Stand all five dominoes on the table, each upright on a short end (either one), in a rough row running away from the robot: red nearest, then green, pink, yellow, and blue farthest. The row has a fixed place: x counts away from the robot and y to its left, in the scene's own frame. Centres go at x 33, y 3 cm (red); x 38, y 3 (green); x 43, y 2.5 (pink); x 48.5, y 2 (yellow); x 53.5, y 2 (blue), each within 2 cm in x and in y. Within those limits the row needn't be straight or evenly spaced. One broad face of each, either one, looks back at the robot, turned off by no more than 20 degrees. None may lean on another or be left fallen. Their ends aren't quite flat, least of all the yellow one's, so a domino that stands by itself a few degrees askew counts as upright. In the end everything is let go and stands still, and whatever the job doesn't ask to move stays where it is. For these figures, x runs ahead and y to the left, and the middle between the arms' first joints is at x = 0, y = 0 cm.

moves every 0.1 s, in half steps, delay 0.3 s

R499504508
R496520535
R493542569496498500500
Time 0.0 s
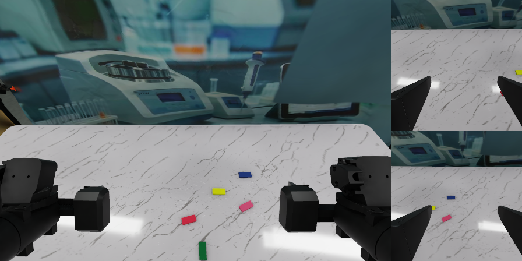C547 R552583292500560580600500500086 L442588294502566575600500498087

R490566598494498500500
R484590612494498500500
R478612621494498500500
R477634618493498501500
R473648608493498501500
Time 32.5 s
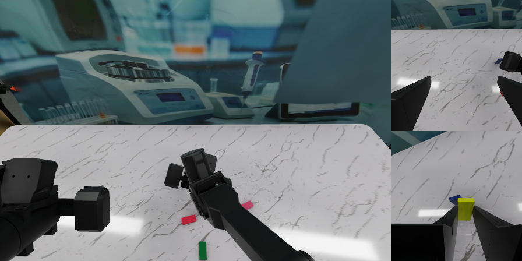C547 R495639330484566573596527497017 L442588294502566575600500498087

R491478479524488478500
R492478482520492482500
R498486484514494486500
R499490491509496493500
R499494497
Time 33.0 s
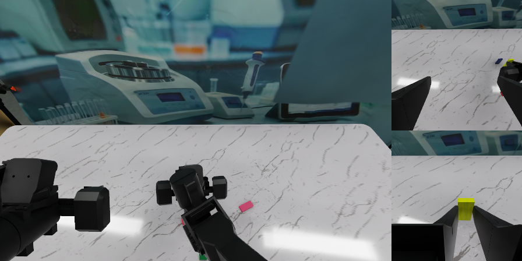C547 R492632325486550586599504514017 L442588294502566575600500498087

hold
hold
hold
hold
hold
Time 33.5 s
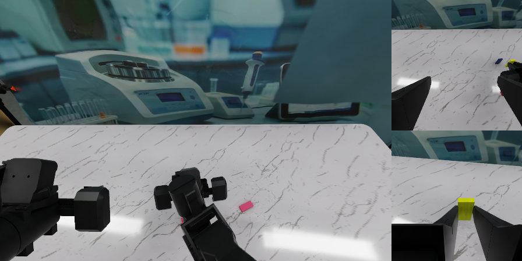C547 R492631324486547587599500516017 L442588294502566575600500498087

R500512500
R499522502
R499528502
R497528501
R499528502
R499528502
R499528502
R500528500
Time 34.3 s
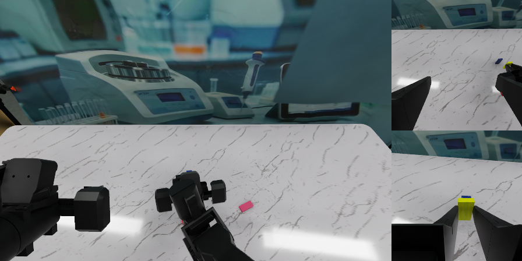C547 R492637325486547587599500516017 L442588294502566575600500498087

R503528499
R501526498
R502526501
R500526500
R500518500
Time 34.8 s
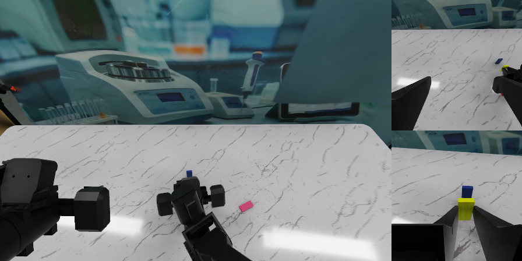C547 R492644325486547587599500516017 L442588294502566575600500498087

R502510501
R502510501
R500510500
R500510500
R500508500
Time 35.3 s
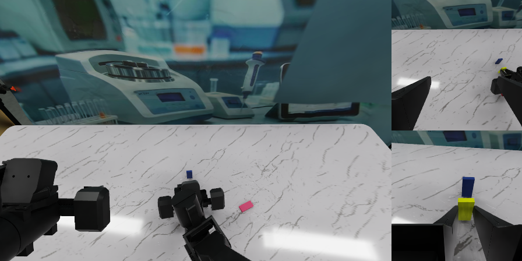C547 R492648325486547587599500516017 L442588294502566575600500498087

R501506498
R501506498498500499514
R501506498
R502504501498500499496
R500500500500500500487
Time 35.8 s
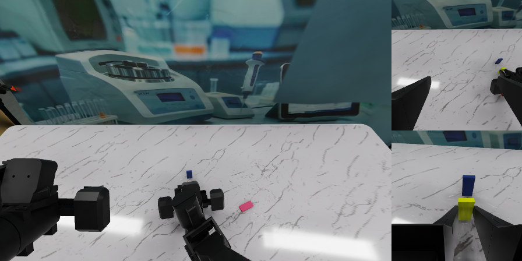C547 R492648325486546588599500516022 L442588294502566575600500498087

hold
R498502499500500500505
R500500500500500500513
R500498500500500500512
R502494501500500500507
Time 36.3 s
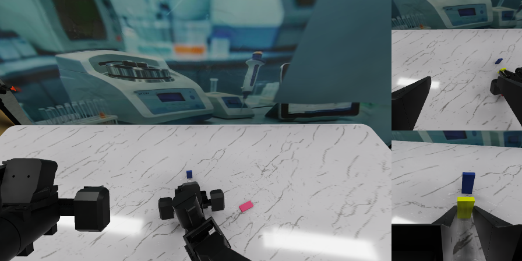C547 R492649324486547587599500516020 L442588294502566575600500498087

R500488500
R498478499500500500505
R500472500
R500478500
R502478501
